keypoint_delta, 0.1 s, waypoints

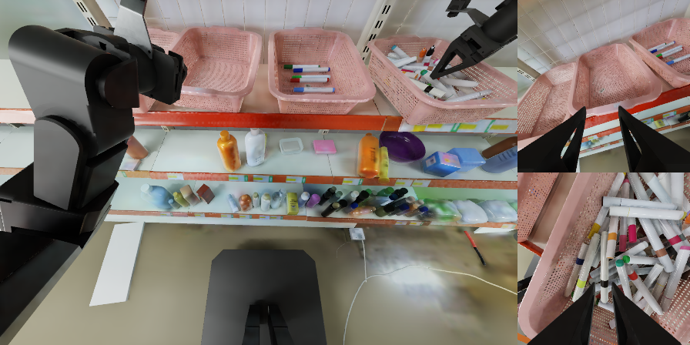R 450 230 418, -13 97 22, 85 0 53, 24. L -164 165 320, 8 42 90, 93 29 -22, 48. Base. Camera 338, 0 87 50, 100 0 0

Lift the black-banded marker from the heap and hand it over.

R495510508503503486512504489 L510499507501502495520513496 B500500501
